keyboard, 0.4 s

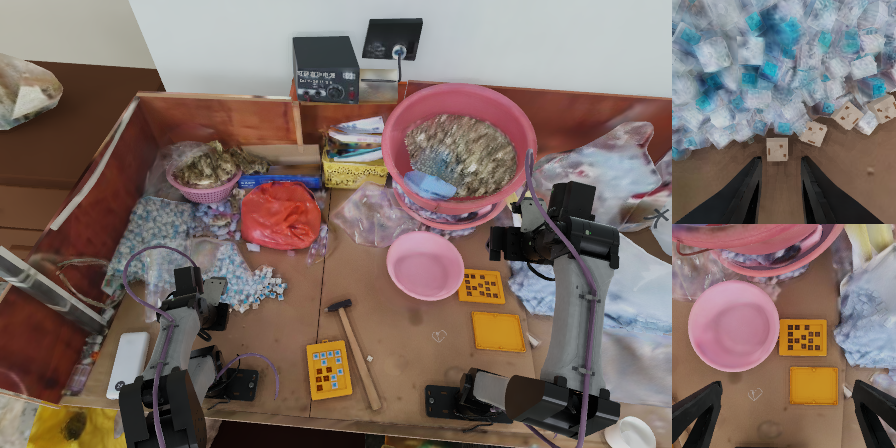R 392 678 399, 1 88 47, 100 2 -6, 90. L -289 956 338, 3 96 29, 100 -1 -8, 25. Camera 981, 2 83 55, 100 -2 0

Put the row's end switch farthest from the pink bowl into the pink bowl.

L> f6 x1
